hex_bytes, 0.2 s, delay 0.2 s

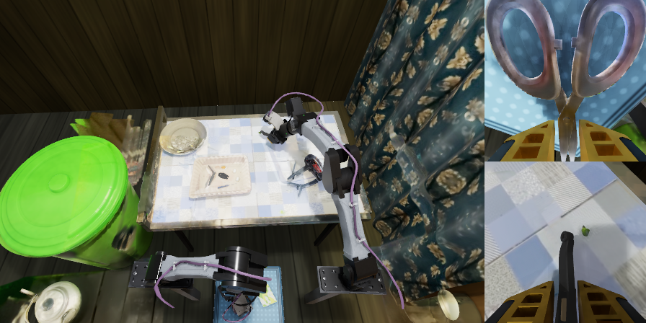R 112 872 694, -53 78 34, 53 0 85, 15. L -51 1175 132, 0 100 2, -86 1 -51, 16. Camera 926, -1 84 54, 100 1 0

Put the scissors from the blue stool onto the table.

7F77FD809800800800FFF7F9804800800800800FFF
